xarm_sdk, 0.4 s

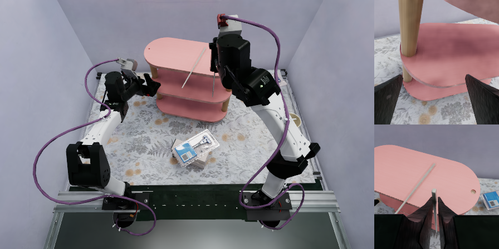R 376 -70 479, 98 11 -18, 12 -99 0, 6. L 460 198 255, 84 -52 -17, -47 -84 26, 91. Camera -172 16 949, 51 2 -86, 0 -100 -2
right.set_servo_cartesian([376.4, -70.3, 479.1, 179.0, -79.7, 7.6])
right.set_gripper_position(54)
left.set_servo_cartesian([460.0, 197.6, 255.2, 123.2, -72.1, 26.4])
left.set_gripper_position(850)

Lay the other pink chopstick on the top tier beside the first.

right.set_servo_cartesian([441.4, -60.0, 463.5, 184.4, -80.7, 3.0])
right.set_gripper_position(9)
left.set_servo_cartesian([460.0, 197.6, 255.3, 123.1, -72.1, 26.5])
